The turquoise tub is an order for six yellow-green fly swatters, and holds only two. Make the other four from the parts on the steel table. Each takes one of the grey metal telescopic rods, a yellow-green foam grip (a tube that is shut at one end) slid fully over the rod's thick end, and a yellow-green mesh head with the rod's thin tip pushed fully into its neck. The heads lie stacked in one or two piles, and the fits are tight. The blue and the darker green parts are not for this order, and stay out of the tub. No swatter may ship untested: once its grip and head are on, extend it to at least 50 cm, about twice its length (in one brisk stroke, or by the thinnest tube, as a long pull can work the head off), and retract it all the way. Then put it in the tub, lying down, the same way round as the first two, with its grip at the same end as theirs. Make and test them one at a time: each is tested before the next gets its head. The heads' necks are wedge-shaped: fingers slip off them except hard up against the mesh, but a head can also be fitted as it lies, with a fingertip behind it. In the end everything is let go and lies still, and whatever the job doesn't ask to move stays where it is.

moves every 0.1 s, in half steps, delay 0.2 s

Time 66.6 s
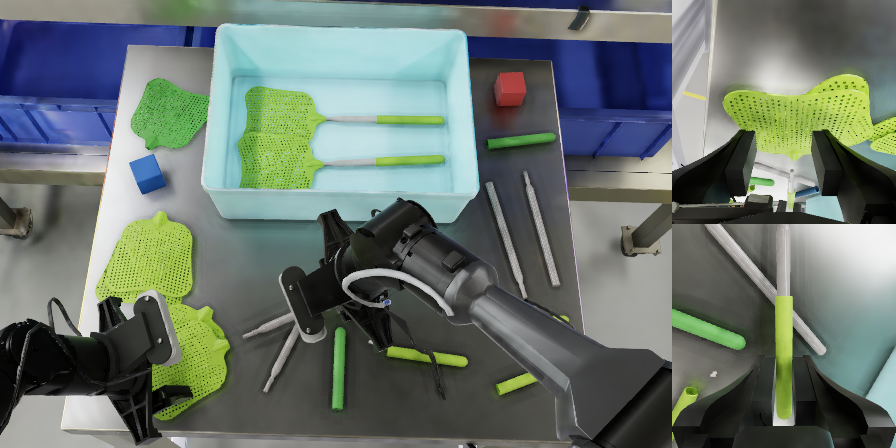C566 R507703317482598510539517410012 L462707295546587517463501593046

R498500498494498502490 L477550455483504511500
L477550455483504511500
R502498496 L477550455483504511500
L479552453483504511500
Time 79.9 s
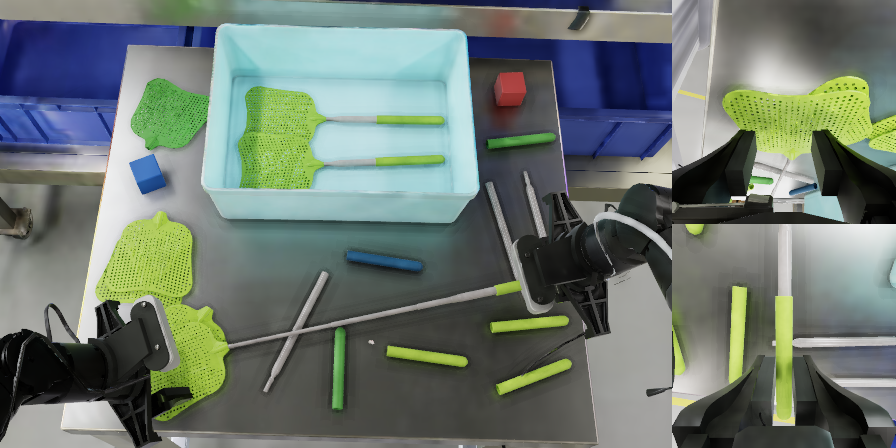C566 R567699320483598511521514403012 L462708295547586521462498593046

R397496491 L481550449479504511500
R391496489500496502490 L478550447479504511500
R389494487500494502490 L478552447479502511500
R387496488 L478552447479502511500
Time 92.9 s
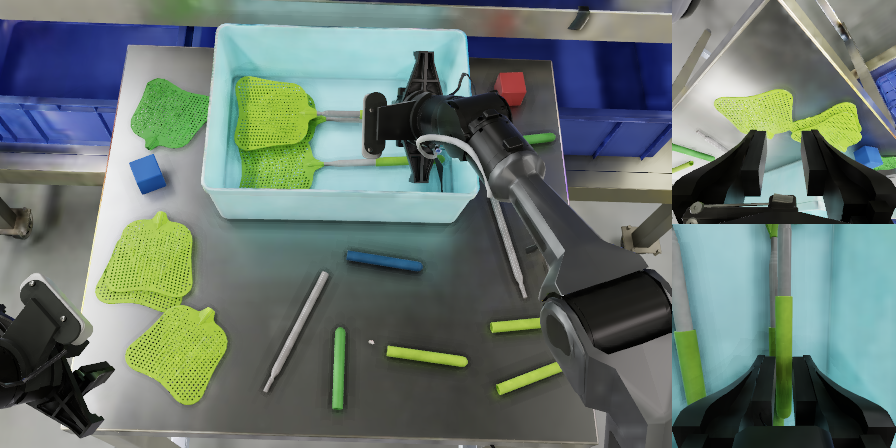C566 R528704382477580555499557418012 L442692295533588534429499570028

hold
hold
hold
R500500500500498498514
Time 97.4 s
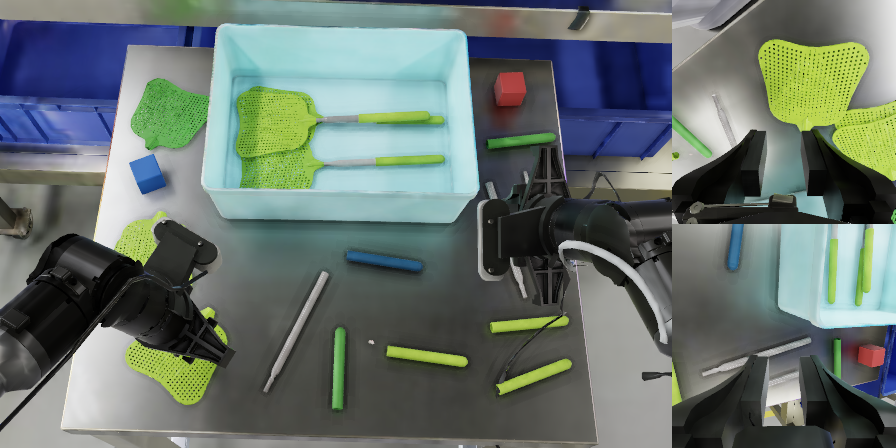C566 R555682332482588544503545411022 L469695303519598508416512553028

R530572442462492499504 L550492499507492510500
R528574436458492501500 L550490495509494509500
R527578430456492503500 L554490494511494509500
R521574432458492505500 L546488497511494509500
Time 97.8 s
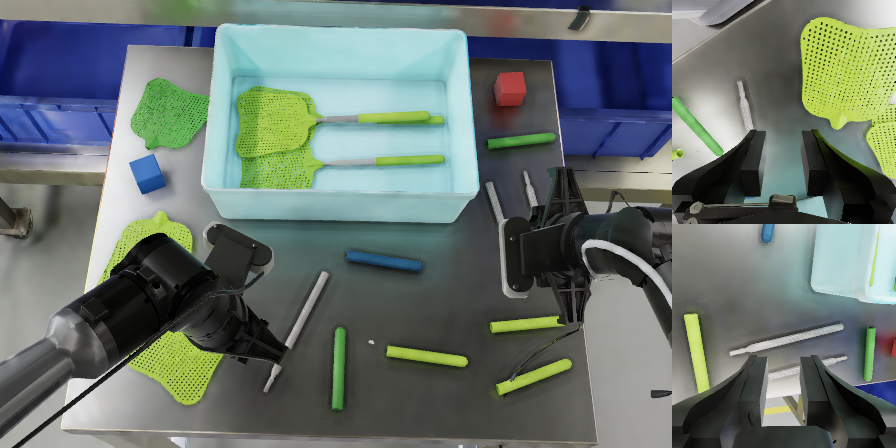C566 R562687326483592535506536407024 L480697302513599508413508548028

R512560445464494504500 L526484500511496507500
R506554447466494506500 L512488503510498505500
R504552446466494506500 L502492504510500503500
R502552444464494508500 L500492506510502503500
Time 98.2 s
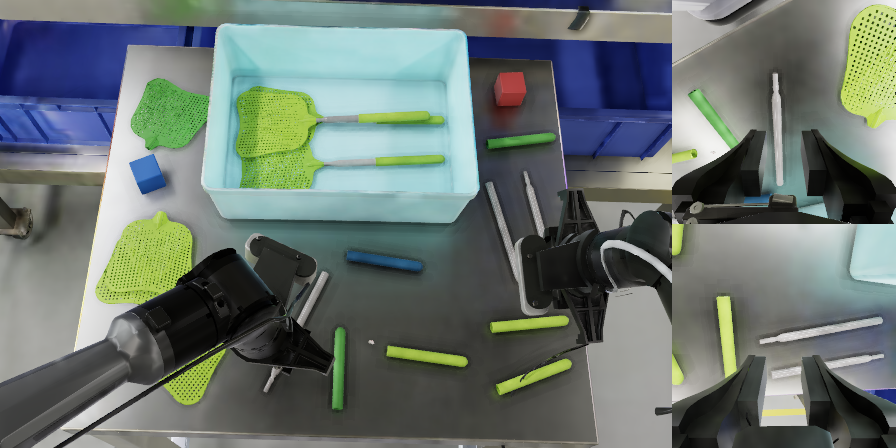C566 R566693321483595525508527404026 L489700300509599509410504544028

R500550446466494508500 L501492508512502501500
R498546448466494508500 L501492508512502501500
R496546448466494508500 L501492508512502501500
R496546446466494508500 L501492508512504501500
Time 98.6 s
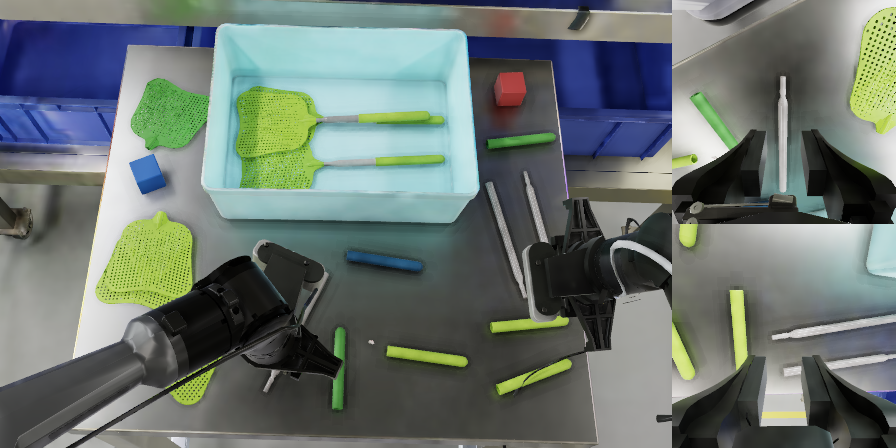C566 R568695318481596522509524403026 L490702300508599509410503543028

R496546446466494508500 L499492508512504501500
R495542450468496508500 L497488508510504501500
R491538455470496508500 L495484508510504501500
R489536459472496508500 L493480509510504501500
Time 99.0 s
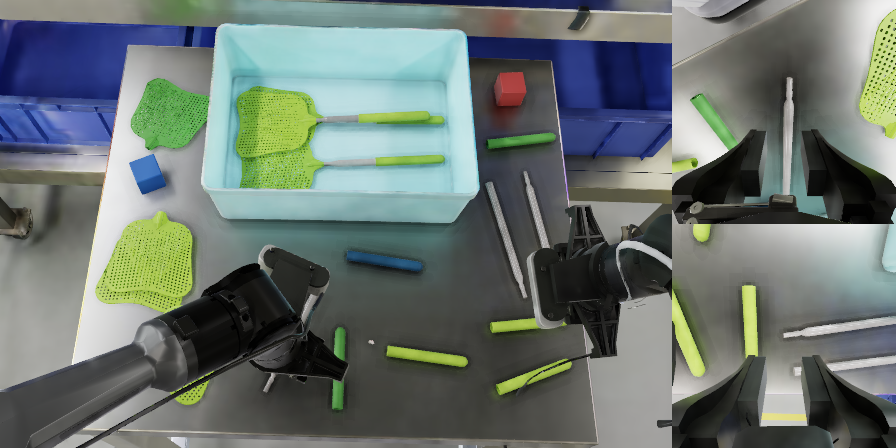C566 R569696316481596518509520403026 L492704299508599510409503542028

R489534459472496508500 L493478509510504501500
R489534459472496508500 L493476511510504501500
R489534459472496508500 L493476511510504501500
R490528465476496506500 L493478509510504499500
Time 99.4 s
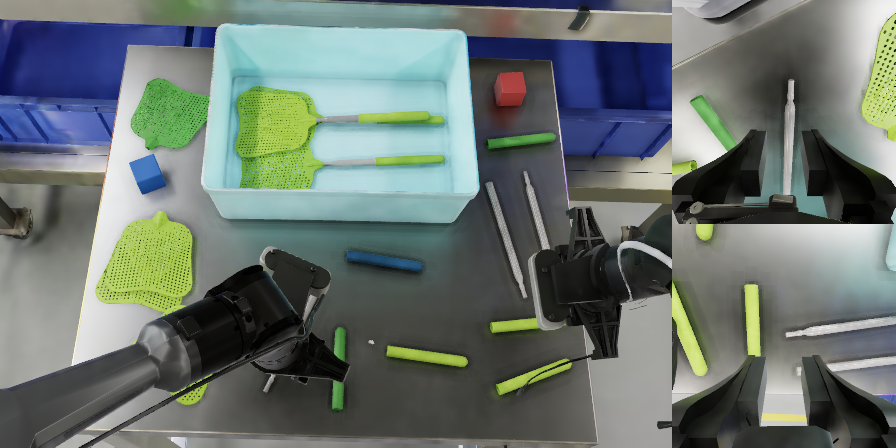C566 R569697315480597516509518402026 L492704299507599510409502542028

R492516474484498503500 L494482506506502500500
R495508484492498503500 L496488502
R497502490 L496496498
R498502496
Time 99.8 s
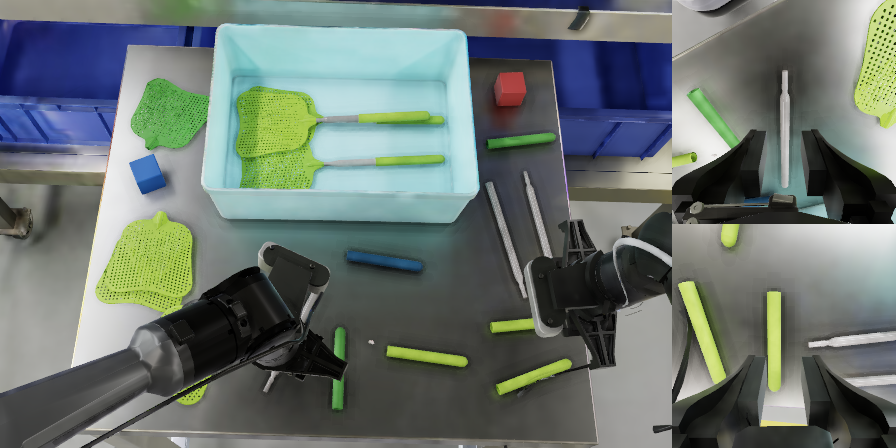C566 R568700312478597508510510401026 L491702301508599514410501543028

hold
hold
hold
R500512500 L500514502
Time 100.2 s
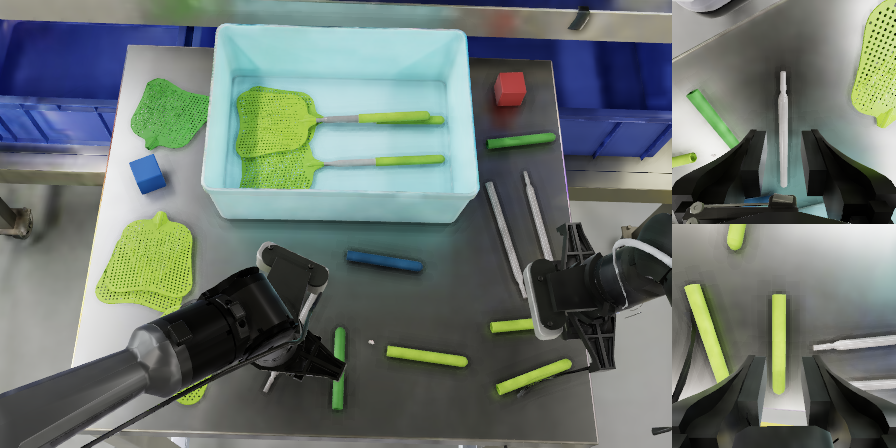C566 R568701311477597506511509401026 L491702300507599514410500544028

R500522500 L500526502
R500528502 L502532502
R501526508 L502534504
R503520510 L502532504
R503518510 L502530504
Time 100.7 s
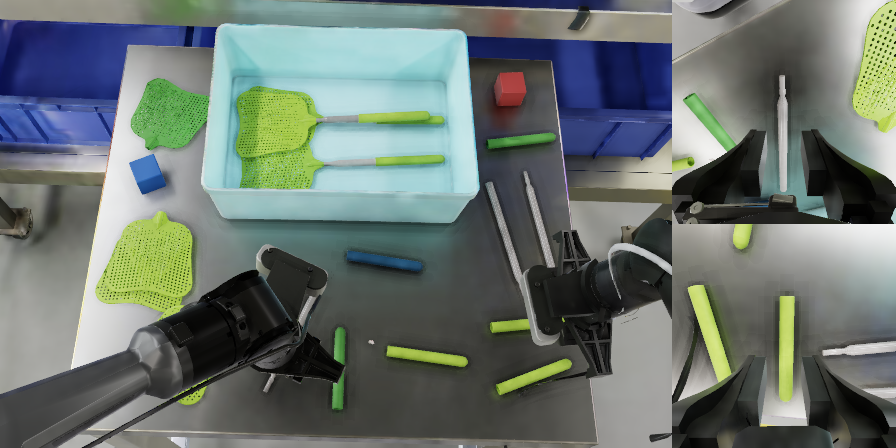C566 R568704309477597504511507401026 L491704300507599514410500544028

R503516510 L502530504
R503516510 L502530504
R503516510 L502530504
R503512508 L500524504
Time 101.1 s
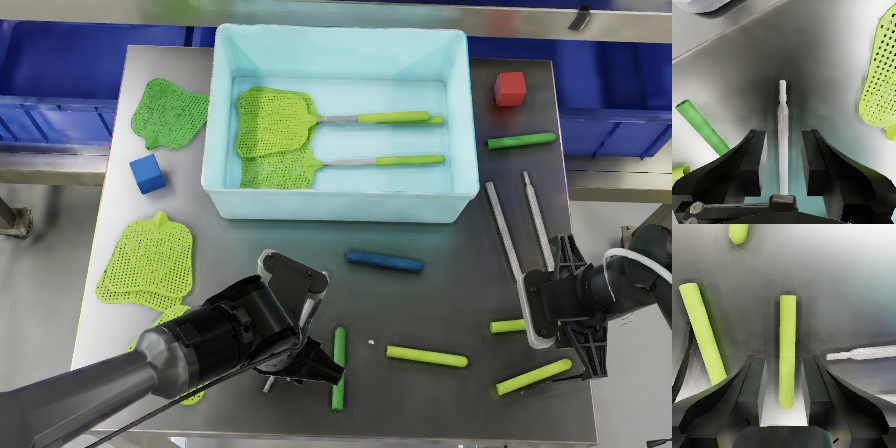C566 R567707310477597504511507401026 L491707300507599514410500544028

R503506508 L500518502
R503502508 L500514502
R503502508 L500512502
R503502508 L500512502
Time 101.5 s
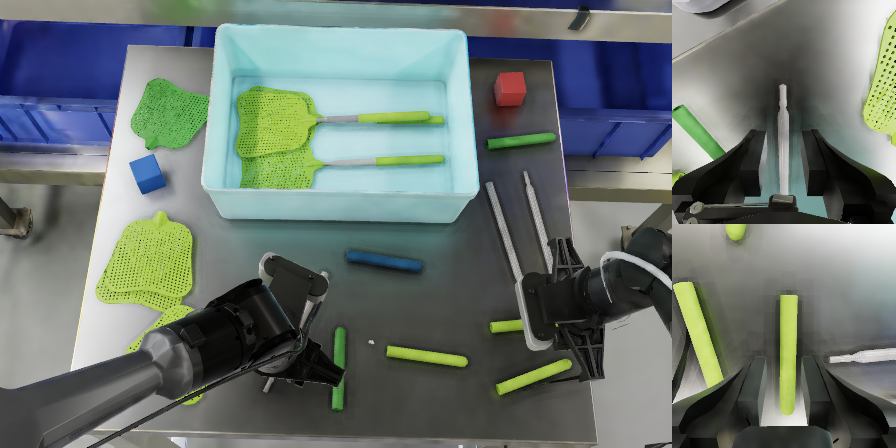C566 R567708310477597505511507401026 L491709300507599514410500544028

R503500508 L500512502
R503500508 L500510502
R500500504 L500506502
hold
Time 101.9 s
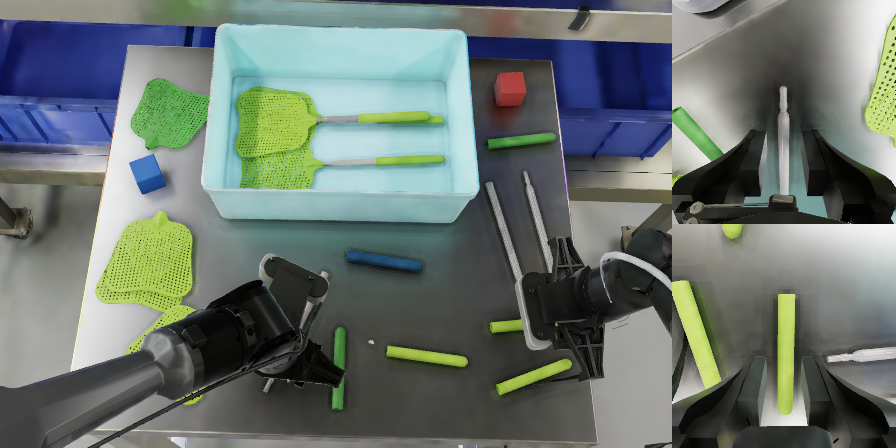C566 R568709310477597506511508401026 L491710300507599514410500544028

L498504502
L500504502
hold
R500500500498500500482 L500502502502500500472
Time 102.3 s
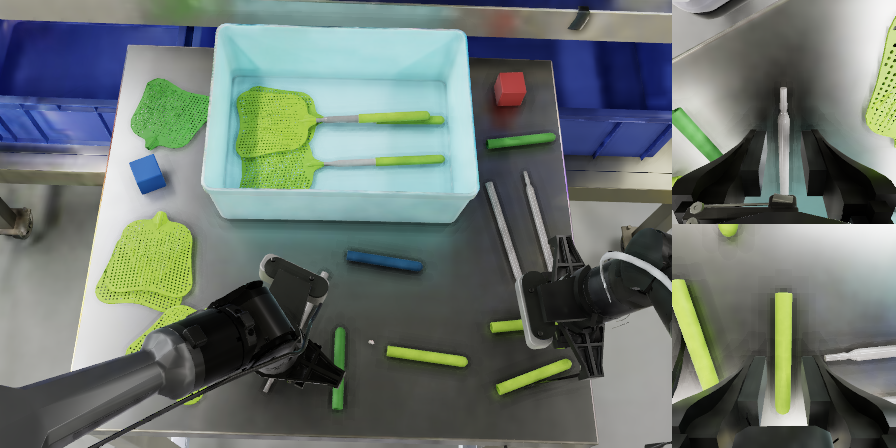C566 R568709311477597506511509401026 L491710300507599514410500544028

R500500500498500500482 L498504502502500500472
R500500500500500500491 L500504500500500500486
L500504498500500500492
L500502500500500500492
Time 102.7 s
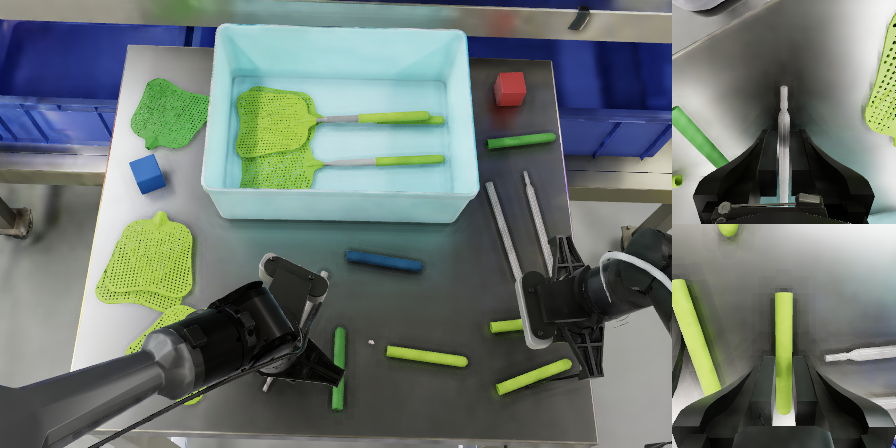C566 R568709311477597506511509401012 L491710301507599515410500544008

L500502498500500500492
R500500500500500500504
hold
R500494500
R500486500
R500476500 L495480492502504502492
R498466500 L489456485502506504492
R492460497498502500500 L483446489511516511492
R484458495498504502500 L480444495519524517492
R469464492496504504500 L482450507525532520492
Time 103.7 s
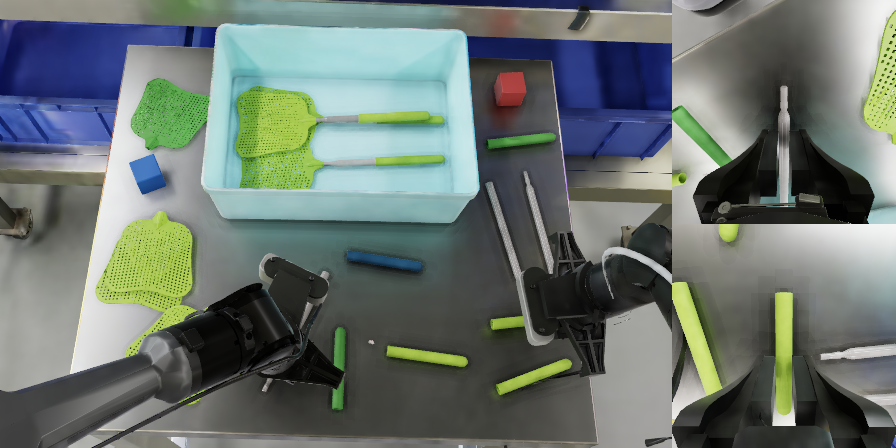C566 R567706311476597506511509401012 L491708300507599516411499545008

R459470489496506506500 L483456515529534520492
R451476489496506506500 L481460517530534522492
R447476490497508508500 L479462517530534524492
R445476492497508510500 L475464516530534526492
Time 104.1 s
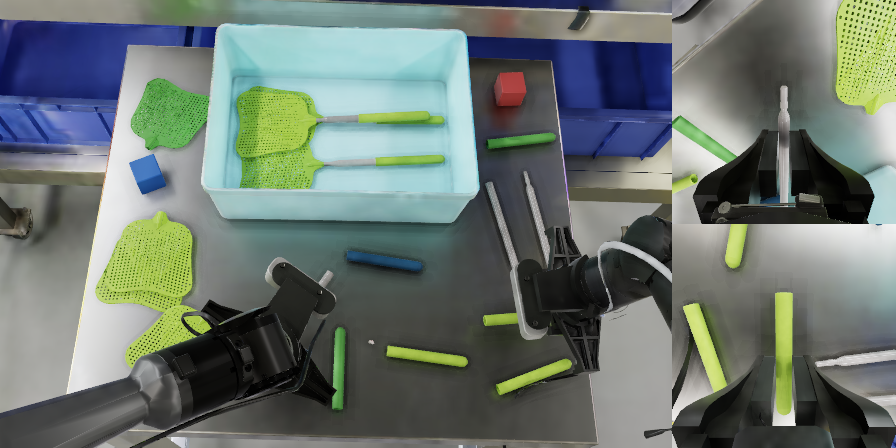C566 R563702310475597505508507401012 L489702301501596527420485558008

R445476492495510510500 L473464518530534528492
R443476492495510510500 L473462518530534528492
R443476492495510510500 L473462520532534528492
R443476492497508510500 L473462522532534528492
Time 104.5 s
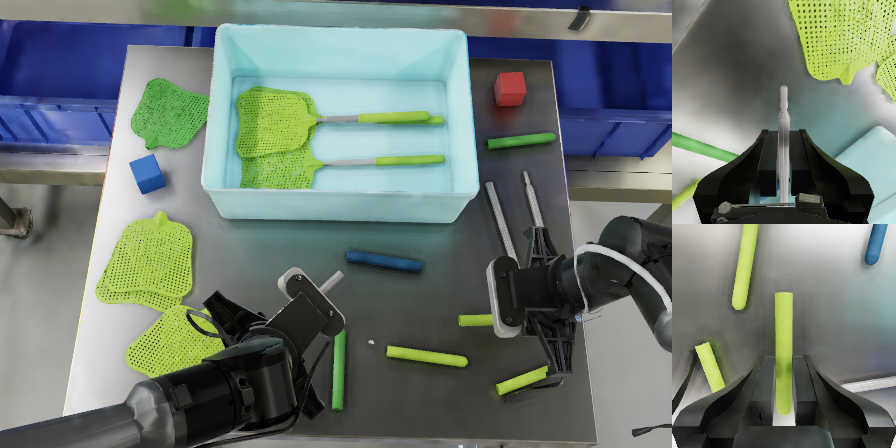C566 R555700309472596503504505400012 L487698302497591541434468568008

R443474492497508510500 L473462522532534528492
R443474492497508510500 L472460524534534528492
R443474492497510512500 L472458524534534528492
R443474492497510512500 L474456526536534528492
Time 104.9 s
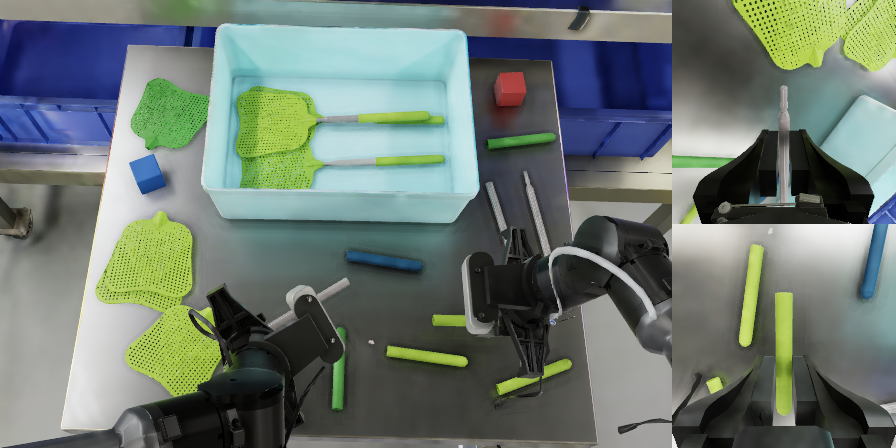C566 R547698308468595502500502400012 L485695304497584554453451574008

R443474492497510512500 L476456528536532528492
R441472494497510512500 L476456528536532528492
R442472496499510512500 L478454528538532528492
R442472496499510512500 L480454527538534528492
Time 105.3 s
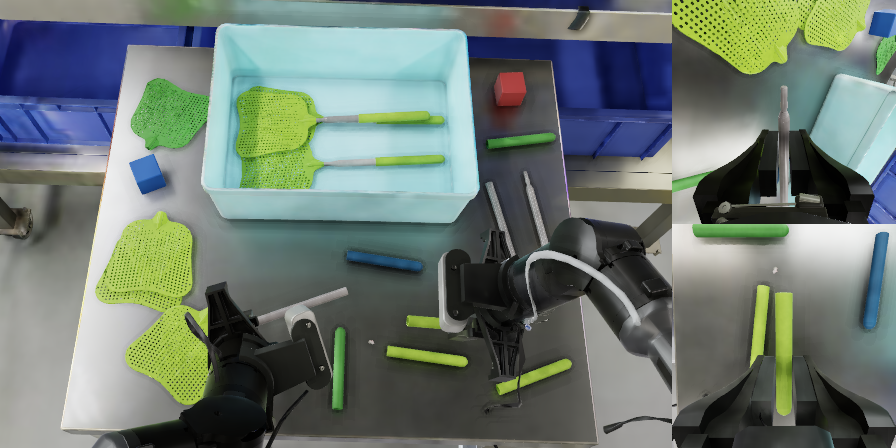C566 R539696306464593500495499400012 L481691306499575566473437573008

R440474498499510512500 L482454527538534528492
R442474500499510512500 L484452529538534528492
R448476504499510512500 L484454527536530526492
R458480505501508510500 L488458525531522520492
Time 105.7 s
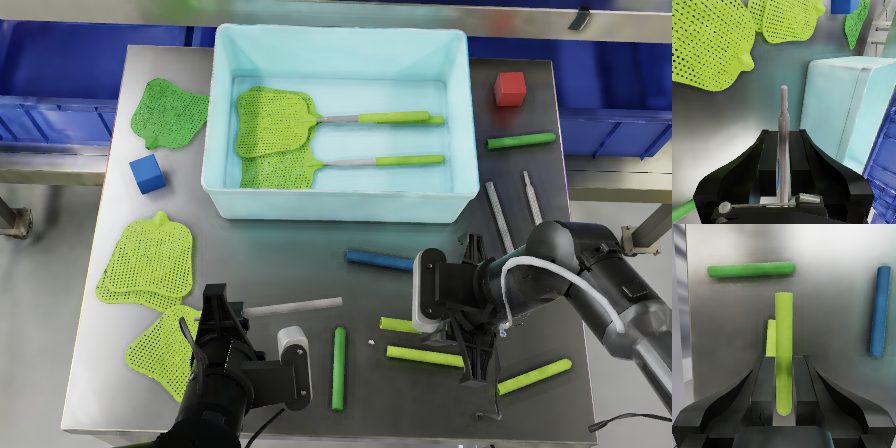C566 R531694304460592499492495400012 L479688308504565576495425566008

R464482506501508510500 L488458523529520518492
R466484506501508508500 L488458523529520518492
R468484506501508508500 L488458523529518518492
R474486508503506508500 L488462523527512514492
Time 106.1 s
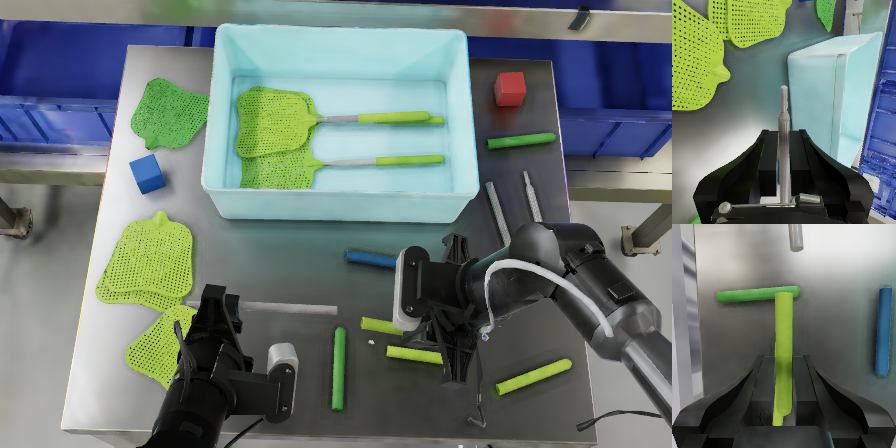C566 R526692303458591498489493401012 L477685309511558581510418557008

R476486508503506508500 L486462523527512514492
R477486510503506508500 L484460525529514516492
R474486508503506508500 L484458525531516518492
R477484510504506506500 L486460525527510516492
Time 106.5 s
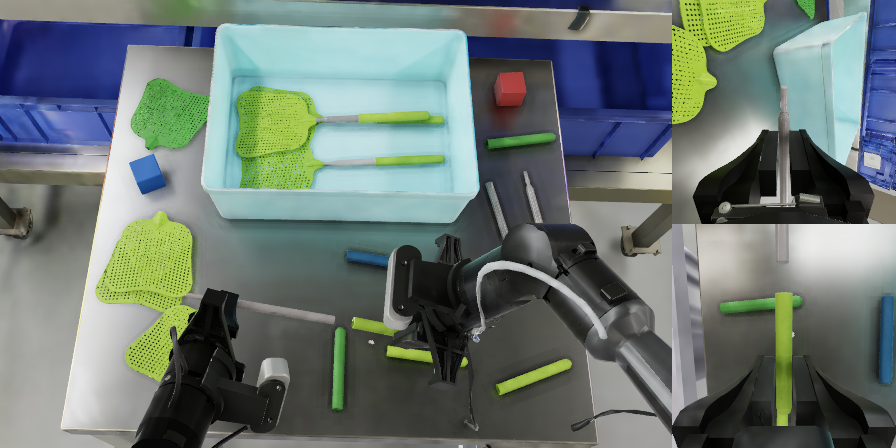C566 R524692303457590498488492401012 L477684309518552583521415549008

R481486509504504506500 L488464523523502510492
R485486511504504506500 L489468521518496507492
R489488511504502506500 L487470521516494505492
R489488511504504506500 L487470521514494505492
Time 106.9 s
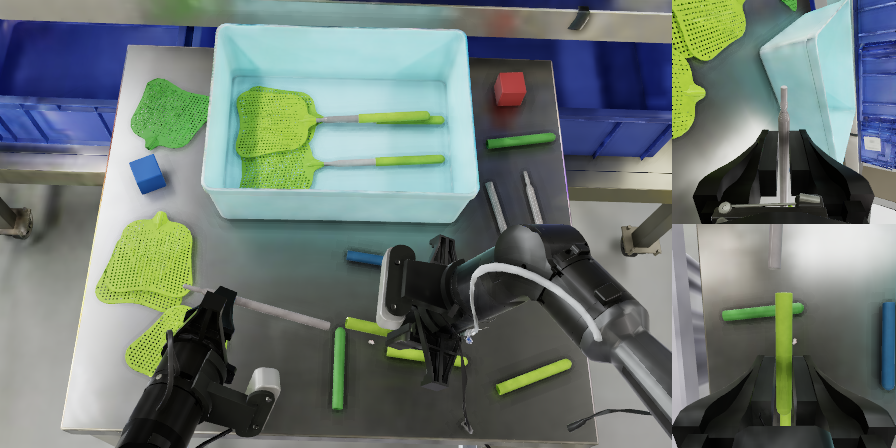C566 R522692303456590498487491401012 L477682310523548585529414541008

R489488511504504506500 L487470521514494505492
R491488509504502504500 L487472519514494503492
R494492504 L489476515510494501492
R496494502 L493482511508494499492
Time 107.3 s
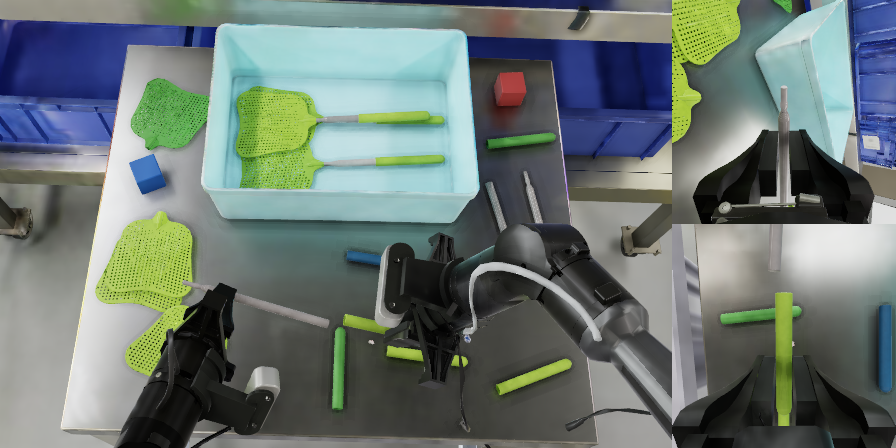C566 R521691304455589499486492401012 L476681311522546586531413538008

R498496500 L494490506504496500492
L498494502
hold
hold
